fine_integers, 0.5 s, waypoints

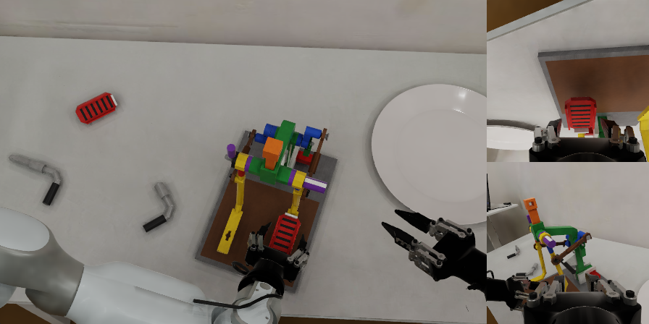R 431 -214 221, 58 72 -37, 72 -67 -17, 34. L 449 -52 65, 76 -22 -61, 29 96 1, 63. Camera 113 -1 1092, 42 3 -91, 8 -100 0
43114,-21382,22111,-20715,-7704,-12900,3419,44948,-5184,6534,3344,22120,-1474,6286

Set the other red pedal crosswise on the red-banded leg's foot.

43114,-21410,22082,-20735,-7681,-12883,3506,43532,-4761,7793,3330,22060,-1457,6398
